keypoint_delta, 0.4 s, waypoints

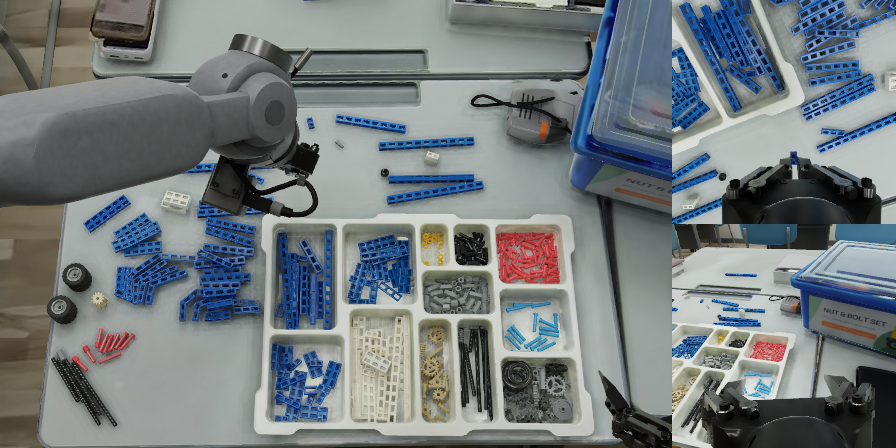R 318 859 193, -23 56 79, 96 2 26, 88. L -55 935 457, 10 96 26, -93 -1 37, 5. Camera 997, 0 93 38, 100 0 0

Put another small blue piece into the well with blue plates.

L513498354507505483496505482
